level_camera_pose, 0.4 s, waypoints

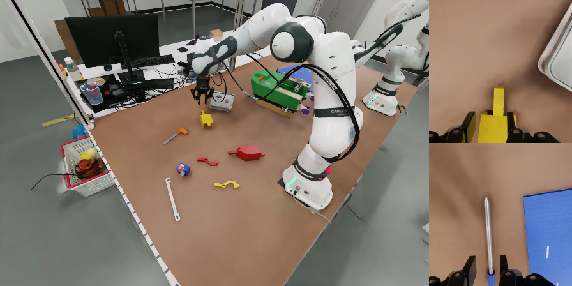R 891 672 1219, 40 90 18, -40 -1 92, 30. L -30 660 925, -1 100 -3, 95 2 31, 38. Camera 752, 5 74 67, 100 -7 0
R723668555540590518460499592030 L493665481499600497595502531038

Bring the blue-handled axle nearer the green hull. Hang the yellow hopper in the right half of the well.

L493665482500600499596500527038
